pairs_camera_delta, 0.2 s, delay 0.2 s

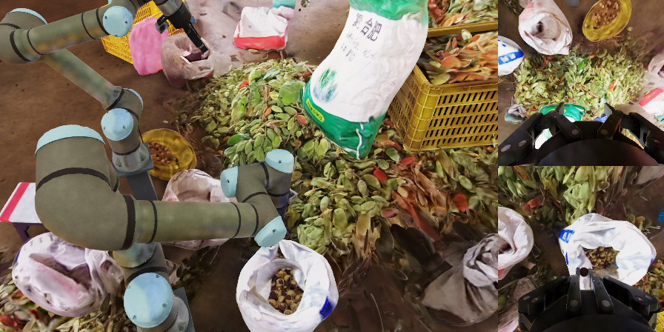R 66 238 1011, -4 83 56, 70 42 -57, 19. L -174 -451 1190, 45 42 79, -36 -72 60, 88. Camera 1368, 1 -65 -76

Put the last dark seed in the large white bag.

R: position x=+10 y=+2 z=-15 rotation rx=+0.5 ry=+2.3 rz=+2.0 grip=-11
